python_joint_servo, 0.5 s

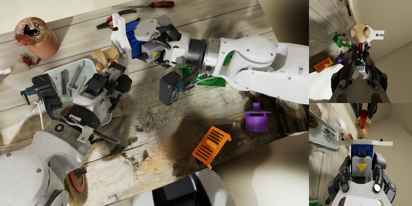R joints 29 -59 -30 -89 -52 7 -12, 572 51 260, 50 86 -9, 36 -11 93, 65. L joints -73 -41 62 -116 -131 3 -6, 501 110 300, 66 -65 -38, 39 -13 91, 11. Camera 344 107 703, 19 -11 -98, -31 -95 4
right.servo_j([0.511, -1.031, -0.526, -1.548, -0.902, 0.119, -0.207])
right.gripper.move(0.065)
left.servo_j([-1.276, -0.711, 1.084, -2.019, -2.285, 0.053, -0.099])
left.gripper.move(0.011)

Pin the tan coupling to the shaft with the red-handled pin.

right.gripper.move(0.024)
left.servo_j([-1.243, -0.731, 1.078, -1.966, -2.288, 0.067, -0.128])
left.gripper.move(0.000)
